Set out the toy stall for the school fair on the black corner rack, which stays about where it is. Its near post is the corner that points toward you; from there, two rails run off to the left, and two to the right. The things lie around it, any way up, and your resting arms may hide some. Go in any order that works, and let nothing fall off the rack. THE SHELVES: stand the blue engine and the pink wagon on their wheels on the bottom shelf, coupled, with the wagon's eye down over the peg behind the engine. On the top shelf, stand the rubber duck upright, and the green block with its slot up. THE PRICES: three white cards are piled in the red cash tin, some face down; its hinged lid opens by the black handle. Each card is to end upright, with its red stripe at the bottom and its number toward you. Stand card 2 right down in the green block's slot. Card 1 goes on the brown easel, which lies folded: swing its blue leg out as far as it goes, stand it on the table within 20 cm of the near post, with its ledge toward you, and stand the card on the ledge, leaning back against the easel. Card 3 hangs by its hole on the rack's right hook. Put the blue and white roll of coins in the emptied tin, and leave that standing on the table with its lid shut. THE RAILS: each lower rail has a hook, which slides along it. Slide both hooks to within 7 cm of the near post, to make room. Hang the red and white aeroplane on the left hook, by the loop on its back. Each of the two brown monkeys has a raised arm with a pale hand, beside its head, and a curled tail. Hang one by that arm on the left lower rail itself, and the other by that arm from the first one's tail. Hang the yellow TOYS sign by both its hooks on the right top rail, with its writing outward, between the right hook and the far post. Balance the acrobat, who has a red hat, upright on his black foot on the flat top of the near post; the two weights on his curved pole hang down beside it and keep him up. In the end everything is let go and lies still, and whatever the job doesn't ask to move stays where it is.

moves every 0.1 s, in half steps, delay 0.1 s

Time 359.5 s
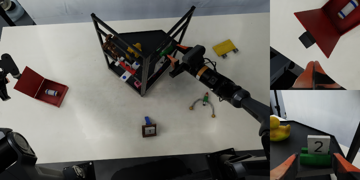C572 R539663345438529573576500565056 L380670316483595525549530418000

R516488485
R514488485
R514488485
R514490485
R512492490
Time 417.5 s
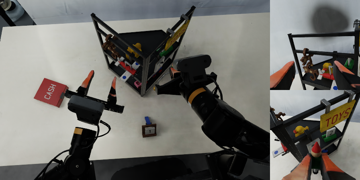C572 R529621309473556578596508528016 L482624304525501597595518475060

R442398507543488506500
R447418512537490504500
R455440516528494504500
R463454515522496504500
R469462516518496503500
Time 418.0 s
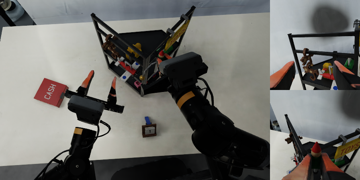C572 R518609311467538586594503535016 L482624304525501597595518475060

R478468511513498502500
R482470510513498502500
R484472509511498503500
R483472511512498505500
R483472511512498505500
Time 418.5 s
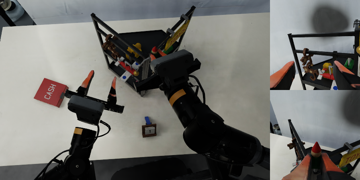C572 R514608313465534587593501537016 L482624304525501597595518475060

R483472511511498503500
R484472509511498503500
R490474507511498503500
R495474506509500503500
R497476503507500502500
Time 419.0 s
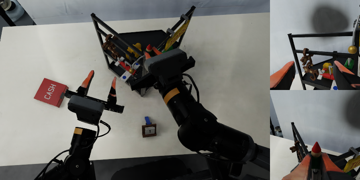C572 R512607314464531588593500538016 L482624304525501597595518475060

R499480502507500502500
R499480502507500502500
R501478502
R501482502
R500486500
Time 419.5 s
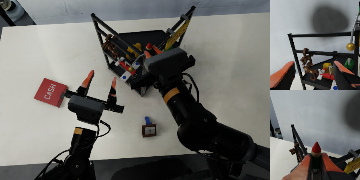C572 R512606314464529589593500538016 L482624304525501597595518475060

R500492500
R500496500
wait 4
R499498504
R500498506500502500500
R498502509
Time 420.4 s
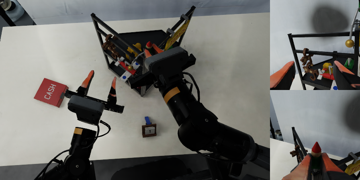C572 R511604314463528589592500538016 L482624304525501597595518475060

R500508513
R500512515
R503514516
R503514516
R503516516
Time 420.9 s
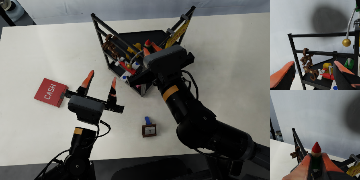C572 R511605316463527589592501538016 L482624304525501597595518475060

R503520516
R504522513
R503524511
R505524509
R504524507
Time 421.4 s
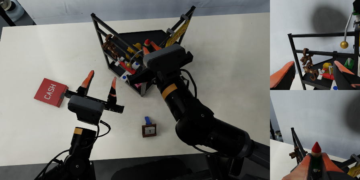C572 R510607317463527589592501538016 L482624304525501597595518475060

R504524507
R506518507
R506514507
R506510507
R506508507
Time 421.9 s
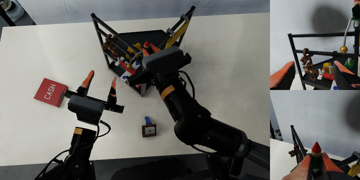C572 R510609317463528589592500538016 L482624304525501597595518475060

R508508506
R508508506
R506506505
R503504503
hold
hold
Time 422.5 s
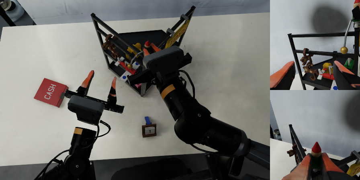C572 R511610318464528589593500537016 L482624304525501597595518475060

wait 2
R500500500500502500519
R500502500500502500519
R500502500500500500511
R499502498
hold
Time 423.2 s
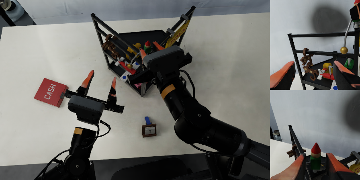C572 R511610318464528589593500537034 L482624304525501597595518475060

hold
R503500489
R506496479
R514492469
R517484459
R516484468
R516484470
R515488473
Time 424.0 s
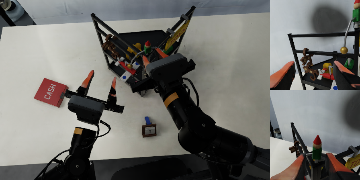C572 R513609312464529589593500537034 L482624304525501597595518475060

R515488475
R513488475
R512488478
R513488480
R511488480
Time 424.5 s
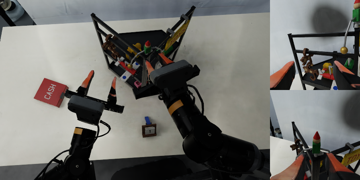C572 R514608308465529589593500537034 L482624304525501597595518475060

R511488482
R511490486
R508492491
R507494494
R505494494
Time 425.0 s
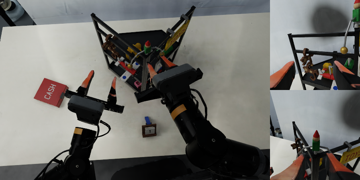C572 R515607306465529589593500537034 L482624304525501597595518475060

R505494496
R505492496
R503494497
R501496498
hold
hold
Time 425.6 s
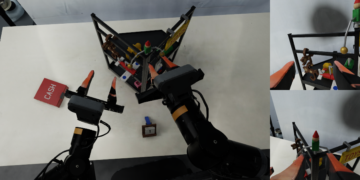C572 R516606306465528589593500537034 L482624304525501597595518475060

hold
R518506503498496499500 L485512507501504496500
R535512504496494499500 L470522511502508491500
R556522506493488498500 L464530505497510489500
R567532507493484496500 L471532494493512490500
R560534505493484496500 L476526490491510492500
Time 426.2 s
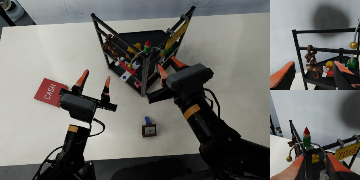C572 R525608306462530587592500540034 L476627305528501596595513472060

R558536499493484498500 L481526485490508495500
R561540494496486499500 L477526480488504495500
R567542493496486501500 L474528476486502496500
R544530493499488502500 L482520482491502497500
R540530488501490504500 L481522472491500497500
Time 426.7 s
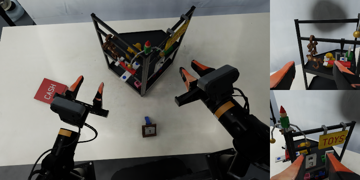C572 R540616306456534583588500547034 L471632302531507595595508469060

R547536484503492503500 L476524463488498495500
R559542482504494505500 L470528455486498496500
R540528486504494505500 L480522466489498497500
R536528481506496507500 L480522454491496497500
R541534477508498506500 L473520439493494496500
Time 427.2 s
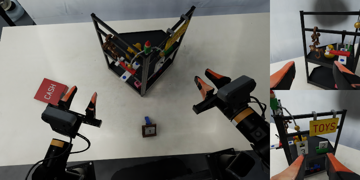C572 R551624303453532582587500549034 L466635295530512595595505470060

R550540472508500506500 L471526429491492497500
R536528481508500506500 L481522445493494498500
R527520479509500508500 L493518471493498498500
R525512478509502508500 L499512490
R523514479508502506500 L499506498
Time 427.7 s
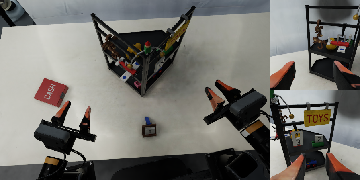C572 R560631297453526584588500548034 L462638285526515595596503474060

R520510484508502506500
R517508487506502507500
R514504490506502505500
R510502493506502505500
R508502493506502505500
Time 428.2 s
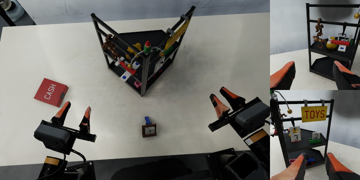C572 R564634293455523586588500547034 L461638285525516595597503474060

R508502493504502505500
R508502493504502505500
R507498496504500505500
R504498499
R501496502
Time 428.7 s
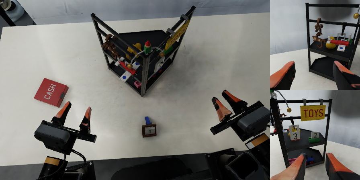C572 R566635292455521587589500546034 L461638285526516595596502474060

R499496502
R499494502
R497492503
R498494501
R498496501
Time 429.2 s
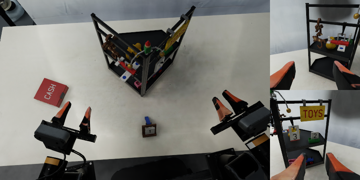C572 R565635292455520587589501546034 L461638285525516595597502474060

hold
hold
hold
hold
hold
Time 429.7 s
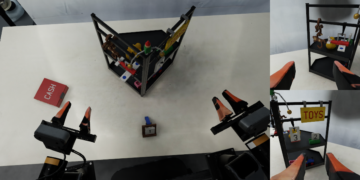C572 R565634292455520587589501546034 L461638285525516595597502474060

hold
hold
hold
hold
hold
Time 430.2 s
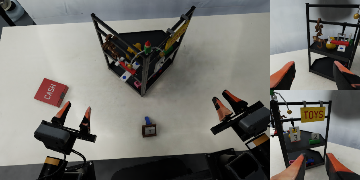C572 R565634292455520587589501546034 L461638285525516595597502474060

hold
hold
hold
hold
hold
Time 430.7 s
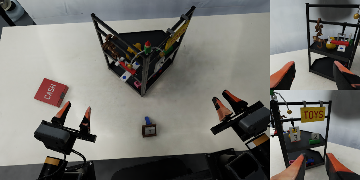C572 R565634292455520587589501546034 L461638285525516595597502474060

done
